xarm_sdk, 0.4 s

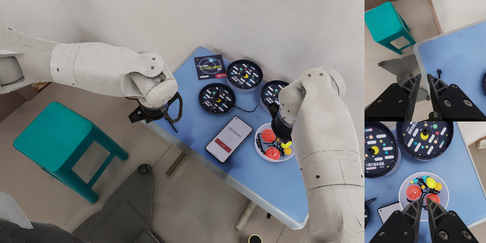R 550 -120 61, 11 -5 -99, -38 -92 0, 10. L 375 204 52, 6 17 -98, 95 -30 0, 14. Camera 172 -86 709, 34 30 -89, 64 -77 -1
right.set_servo_cartesian([550.1, -120.4, 60.8, 179.7, -6.9, -22.5])
right.set_gripper_position(99)
left.set_servo_cartesian([375.2, 203.7, 51.7, 179.9, -10.3, 72.6])
left.set_gripper_position(149)

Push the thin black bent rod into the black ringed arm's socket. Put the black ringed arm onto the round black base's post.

right.set_servo_cartesian([550.1, -120.3, 60.8, 179.8, -7.0, -22.4])
right.set_gripper_position(80)
left.set_servo_cartesian([388.2, 166.9, 54.3, 179.8, -10.3, 72.5])
left.set_gripper_position(148)
